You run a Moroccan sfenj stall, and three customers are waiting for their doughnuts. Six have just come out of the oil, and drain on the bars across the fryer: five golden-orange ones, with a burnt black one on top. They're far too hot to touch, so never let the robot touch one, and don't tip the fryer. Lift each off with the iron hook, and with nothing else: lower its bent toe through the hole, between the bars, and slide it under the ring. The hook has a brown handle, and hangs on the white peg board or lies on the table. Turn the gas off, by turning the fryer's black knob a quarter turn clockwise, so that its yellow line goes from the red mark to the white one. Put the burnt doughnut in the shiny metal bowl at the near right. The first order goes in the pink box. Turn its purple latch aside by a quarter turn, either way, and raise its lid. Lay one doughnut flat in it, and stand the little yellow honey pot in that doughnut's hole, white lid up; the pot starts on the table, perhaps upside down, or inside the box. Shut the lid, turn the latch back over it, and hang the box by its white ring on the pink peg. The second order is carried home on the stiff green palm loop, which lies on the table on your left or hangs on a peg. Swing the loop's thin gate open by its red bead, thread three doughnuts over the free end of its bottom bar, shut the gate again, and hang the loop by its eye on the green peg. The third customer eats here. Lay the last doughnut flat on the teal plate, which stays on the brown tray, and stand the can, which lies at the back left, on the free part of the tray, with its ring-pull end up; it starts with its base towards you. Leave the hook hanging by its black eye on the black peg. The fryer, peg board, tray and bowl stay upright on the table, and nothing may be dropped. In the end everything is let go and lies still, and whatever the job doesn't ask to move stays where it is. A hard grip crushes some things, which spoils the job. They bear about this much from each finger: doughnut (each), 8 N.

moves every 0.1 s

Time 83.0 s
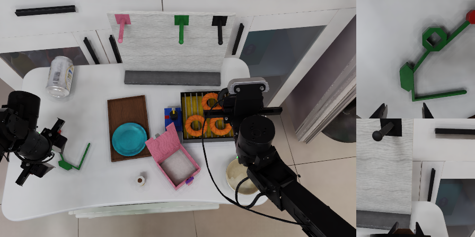C568 R536646329495519598600501505016 L423679290499600499544501590035

R501474477512500501490
R502477478510501500490
R501479477510500500490
R501487486506500500490
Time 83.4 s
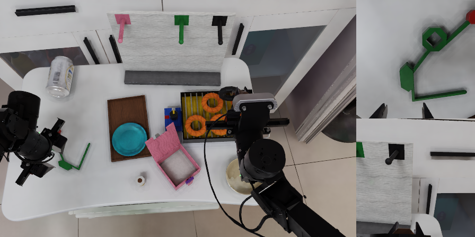C568 R537637321495506600600501505016 L423679290499600499544501590035

R501494494
hold
hold
hold
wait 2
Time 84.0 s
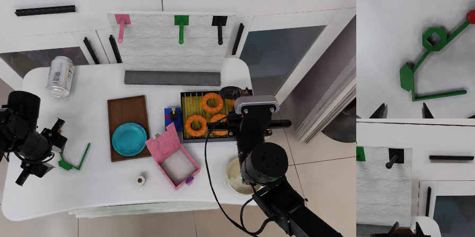C568 R537636320496505600600501504016 L423679290499600499544501590035

hold
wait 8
R502497491498499500490
R504495481497498500490
R505493472495496499490
